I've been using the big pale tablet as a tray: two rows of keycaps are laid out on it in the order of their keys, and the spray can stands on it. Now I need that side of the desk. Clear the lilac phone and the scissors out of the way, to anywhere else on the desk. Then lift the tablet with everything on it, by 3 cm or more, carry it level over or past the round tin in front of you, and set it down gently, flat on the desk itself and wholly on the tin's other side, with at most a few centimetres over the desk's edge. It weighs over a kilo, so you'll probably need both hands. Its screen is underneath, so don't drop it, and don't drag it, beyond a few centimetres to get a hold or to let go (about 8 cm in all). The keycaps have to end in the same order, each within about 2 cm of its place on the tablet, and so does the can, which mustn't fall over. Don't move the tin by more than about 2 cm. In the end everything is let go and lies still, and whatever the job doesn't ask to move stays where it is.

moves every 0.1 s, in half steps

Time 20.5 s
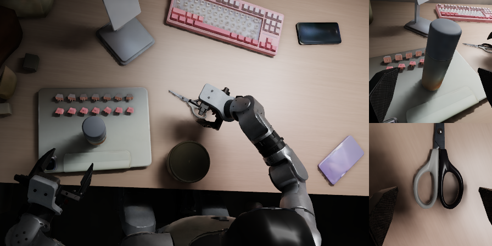C574 R558719297461591517547503588081e593669252 L477684263538535586592484465083e491680195

R422462458484502503490 L448588533458482474500
R397466444478504501490 L438598536450478471500
R384476430470506500484 L436596538450478471500
R384482426468506498489 L436594538452478473500
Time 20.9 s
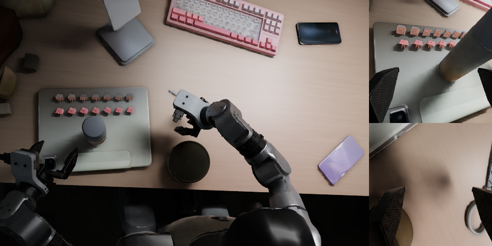C574 R538714286461592505547516587064e582668254 L467699271536550579591462482083e482679204

R400490433472506498488 L448582529463482480500
R413494441476506497492 L457570522471488486500
R440496461486506499500 L471550514484494493500
R461496476494504500500 L478532509492498498500
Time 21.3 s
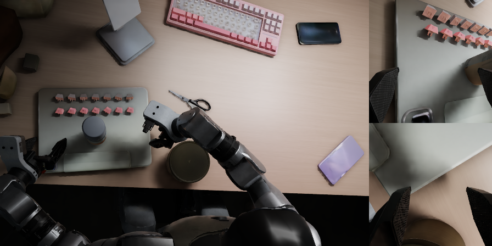C574 R523713276462592493549526583055e568667253 L461710276536558573588452495083e477677213

R482496493 L490516503
R490496499 L494502504
R496498502 L496496504
R496498500 L496494504
